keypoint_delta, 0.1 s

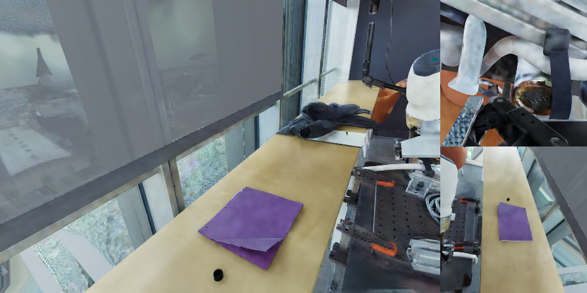R 575 358 556, 40 88 25, -81 21 54, 77. Camera 517, -4 40 91, 100 9 0

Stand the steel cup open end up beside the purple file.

R501495500489504508510498494
